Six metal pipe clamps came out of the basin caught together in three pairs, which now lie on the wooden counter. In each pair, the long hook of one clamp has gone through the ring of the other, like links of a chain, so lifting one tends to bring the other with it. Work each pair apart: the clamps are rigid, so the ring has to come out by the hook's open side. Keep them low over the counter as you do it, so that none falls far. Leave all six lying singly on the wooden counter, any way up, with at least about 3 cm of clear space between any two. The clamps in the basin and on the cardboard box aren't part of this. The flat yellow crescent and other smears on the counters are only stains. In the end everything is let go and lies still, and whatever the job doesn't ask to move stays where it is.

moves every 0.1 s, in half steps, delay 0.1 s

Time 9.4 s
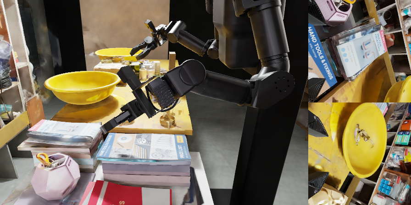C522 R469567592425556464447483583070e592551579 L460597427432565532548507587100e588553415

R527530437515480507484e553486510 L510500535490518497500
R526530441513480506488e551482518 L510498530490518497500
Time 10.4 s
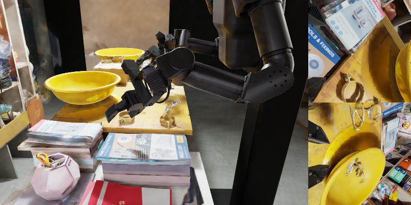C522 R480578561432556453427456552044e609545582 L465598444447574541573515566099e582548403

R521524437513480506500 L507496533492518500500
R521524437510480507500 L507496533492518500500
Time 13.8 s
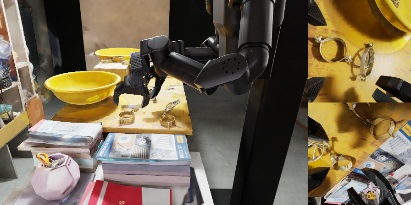C522 R490597507459569440438431463058e590548586 L474600476482587546598514511099e556543401

R471506514527478502512 L493508504497504497500
R473506513527478502507 L493510504497504495500
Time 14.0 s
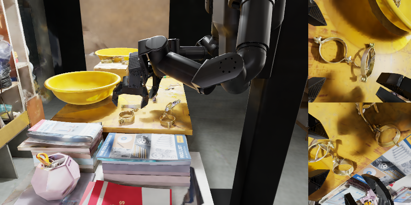C522 R489597508463573442441434454065e585548587 L474600476483587546599513510099e555542402

R473506513527478500500 L493510504497502495500
R471504512527478500500 L492508506497502497500
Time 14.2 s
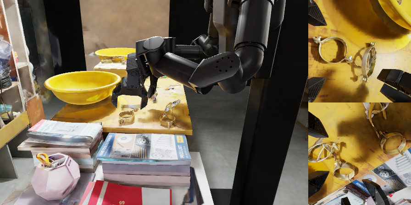C522 R486599509469580448446441441069e576547587 L473602476486588545599511509099e553542403

R467506511527476502500 L493512508497504495500
R468508509526476504500 L493514508498504493500
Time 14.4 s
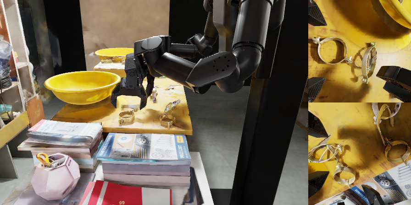C522 R484600510473584452450445433070e571546587 L472602477487589544599510508099e551542404

R467514505527476502500 L492518512498504493500
R467520498525474501500 L493522517500504492500
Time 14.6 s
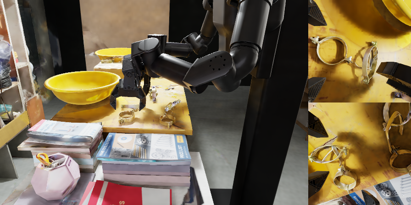C522 R481601511476588459456452424070e563545586 L472604477490590543599508507099e549542405

R471524493515478498500 L495526522505504491500
R480526492507484496500 L497524522507504492500
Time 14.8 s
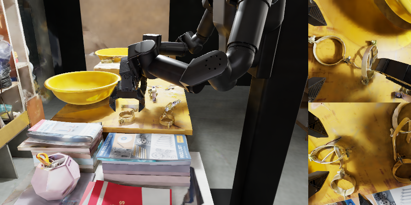C522 R478605511481591464465459416070e555543584 L471608480494589544600504505099e547542408

R486524492505488497500 L499522518504504493500
R489520495504490499500 L497518516504504495500
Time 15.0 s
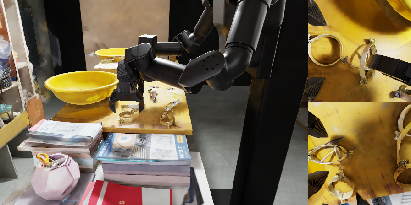C522 R477607510483592465468461414070e552542582 L471609481496589546600502504099e546543409

R493512496502494499500 L498510512503504497500
R495510496501496498500 L500508508503502497500
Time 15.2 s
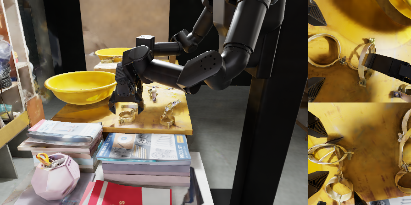C522 R476609509484592465470462412070e549542581 L471611482498588547600500503099e545543411

R495512494 L500508508504502495500
R497514497499496498500 L500510508504502495500
